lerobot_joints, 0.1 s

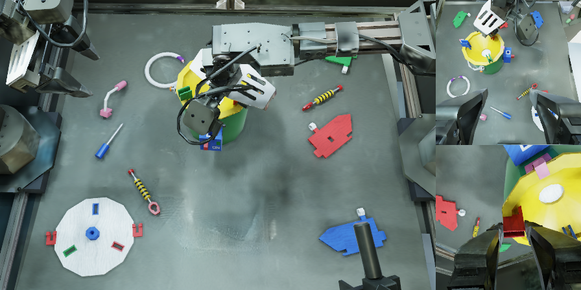R joints -1 25 -18 -13 91 -56, 62 -23 162, 21 -14 -97, 55 84 0, 24. L joints 1 -46 32 -1 63 0, 4 217 308, 0 -64 -77, -100 0 0, 62. Camera -374 3 836, 44 2 -90, 3 -100 -1
{"right_j1.pos": -1.4, "right_j2.pos": 24.5, "right_j3.pos": -18.5, "right_j4.pos": -12.8, "right_j5.pos": 91.2, "right_j6.pos": -56.5, "right_grip.pos": 38, "left_j1.pos": 1.0, "left_j2.pos": -45.7, "left_j3.pos": 32.0, "left_j4.pos": -0.7, "left_j5.pos": 63.4, "left_j6.pos": 0.3, "left_grip.pos": 98}

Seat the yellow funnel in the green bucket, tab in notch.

{"right_j1.pos": -1.5, "right_j2.pos": 24.8, "right_j3.pos": -18.2, "right_j4.pos": -13.0, "right_j5.pos": 90.9, "right_j6.pos": -56.2, "right_grip.pos": 0, "left_j1.pos": 1.0, "left_j2.pos": -45.7, "left_j3.pos": 32.0, "left_j4.pos": -0.7, "left_j5.pos": 63.4, "left_j6.pos": 0.3, "left_grip.pos": 100}
